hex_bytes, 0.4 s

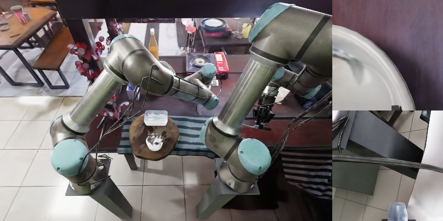R 500 783 524, -22 70 -68, -22 65 73, 20. L 220 849 827, 0 94 35, 0 35 -94, 3. Camera 901, 0 78 63, 100 0 0

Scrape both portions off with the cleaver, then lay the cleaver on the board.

8307CE7FA8D3866810FFF800800800800800800FFF
